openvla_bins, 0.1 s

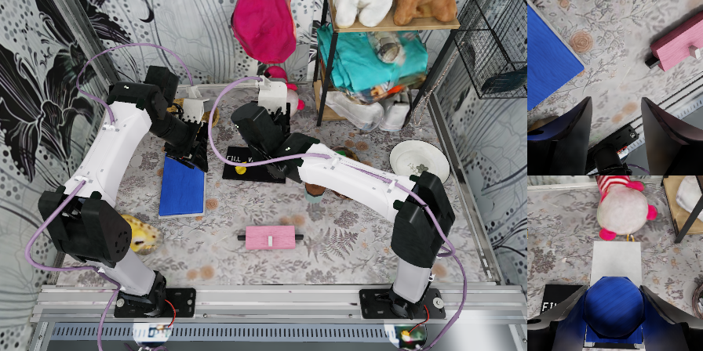R 19 -137 791, 7 -66 75, 100 5 -5, 42. L -160 -29 776, 45 33 83, 82 20 -53, 42. Camera 852, -3 -50 -86

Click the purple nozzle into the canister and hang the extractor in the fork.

128 128 128 128 128 128 0 128 128 128 128 128 128 118
